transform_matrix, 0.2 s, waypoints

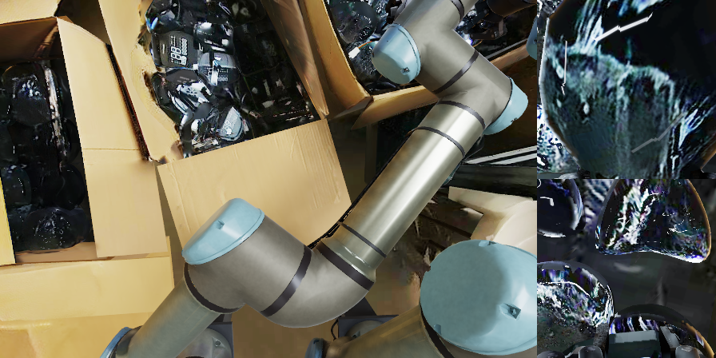R 793 -396 259, 3 12 -99, -91 -40 -7, 39. L 766 -267 226, 3 -4 -100, -97 -23 -2, 59. Camera 532 28 944, -10 0 -99, -4 -100 1
right matrix: 0.403 -0.915 0.027 0.793 -0.910 -0.398 0.118 -0.396 -0.098 -0.072 -0.993 0.259; gripper: 0.039
left matrix: 0.234 -0.972 0.029 0.766 -0.971 -0.235 -0.045 -0.267 0.050 -0.017 -0.999 0.226; gripper: 0.059

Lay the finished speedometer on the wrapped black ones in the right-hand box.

right matrix: 0.407 -0.913 0.018 0.791 -0.907 -0.402 0.125 -0.391 -0.107 -0.067 -0.992 0.255
left matrix: 0.231 -0.972 0.031 0.766 -0.971 -0.233 -0.052 -0.270 0.058 -0.018 -0.998 0.227
